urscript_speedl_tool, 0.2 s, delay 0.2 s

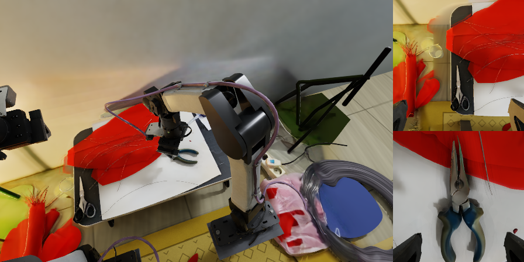R -73 632 410, 1 100 2, 25 -2 97, 72. L -385 392 275, -15 88 45, 94 -2 35, 90. Camera 693, 0 80 61, 100 -1 0

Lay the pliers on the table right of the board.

speedl(in_tool([-0.003, 0.004, 0.000, 0.00, 0.02, -0.01]), a=5) # right
rq_move(47) # right
speedl(in_tool([0.000, 0.000, 0.000, 0.00, 0.00, 0.00]), a=5) # left
rq_move(0) # left
